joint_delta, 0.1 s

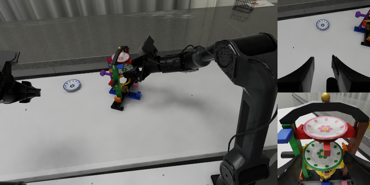R joints 10 110 -62 -81 -55 51, 403 -34 154, 36 86 -35, 92 -39 -1, 69. L joints -9 48 -46 0 45 0, 240 263 226, 70 -5 -71, -13 -99 -6, 32. Camera -172 -31 582, 72 -4 -70, -9 -99 -4

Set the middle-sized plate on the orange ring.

R510505480502513511493 L500500500500500500501
